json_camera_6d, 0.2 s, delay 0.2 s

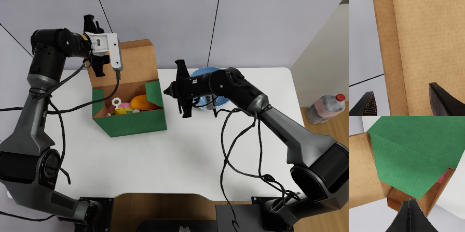R -17 -75 667, -62 3 78, 13 99 7, 0. L -205 -211 665, 23 -25 94, 12 97 23, 47. Camera 862, -4 -41 -91
{"right": {"position": [-0.017, -0.075, 0.667], "rotation": [0.770, -0.149, 0.620, 0.135, 0.988, 0.070], "gripper": 0.000}, "left": {"position": [-0.205, -0.211, 0.665], "rotation": [0.966, -0.064, -0.251, 0.124, 0.965, 0.229], "gripper": 0.047}}

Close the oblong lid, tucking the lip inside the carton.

{"right": {"position": [-0.017, -0.075, 0.667], "rotation": [0.771, -0.148, 0.619, 0.135, 0.989, 0.068], "gripper": 0.000}, "left": {"position": [-0.201, -0.216, 0.682], "rotation": [0.966, -0.069, -0.249, 0.130, 0.963, 0.237], "gripper": 0.046}}
